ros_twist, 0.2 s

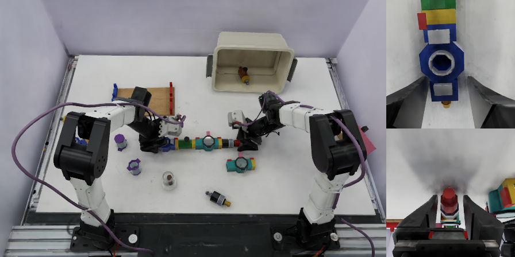R 328 -131 21, -1 71 -71, -100 -1 0, 43. L 321 165 25, 0 -51 -86, -100 -2 1, 48. Camera -184 49 954, 52 -1 -85, -1 -100 1

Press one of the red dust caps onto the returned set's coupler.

right_twist: {linear: {x: -0.002, y: 0.000, z: 0.000}, angular: {x: 0.00, y: 0.00, z: 0.00}}
right_gripper: {position: 0.045}
left_twist: {linear: {x: 0.003, y: 0.002, z: 0.003}, angular: {x: 0.01, y: 0.00, z: 0.01}}
left_gripper: {position: 0.050}
